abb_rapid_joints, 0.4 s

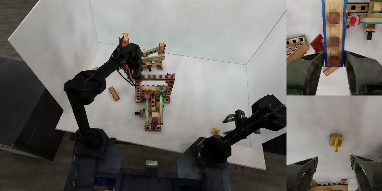R joints -60 6 49 23 58 22, 156 -408 86, 7 46 -88, -99 14 -1, 61. L joints -26 11 4 -5 72 -118, 366 93 222, 1 -9 -100, -100 -5 0, 31. Camera -197 31 996, 50 3 -87, 7 -100 1
T_ROB_R: MoveAbsJ [-59.8,6.3,49.4,22.8,57.9,21.7], vmax, fine, tool0;
T_ROB_R: g_MoveTo 60.6;
T_ROB_L: MoveAbsJ [-25.9,10.9,4.2,-5.2,72.0,-117.6], vmax, fine, tool0;
T_ROB_L: g_MoveTo 31.4;

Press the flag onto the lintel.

T_ROB_R: MoveAbsJ [-63.6,9.1,51.5,25.7,55.8,23.3], vmax, fine, tool0;
T_ROB_R: g_MoveTo 61.3;
T_ROB_L: MoveAbsJ [-26.1,10.8,4.2,-5.4,72.2,-117.5], vmax, fine, tool0;
T_ROB_L: g_MoveTo 0.0;
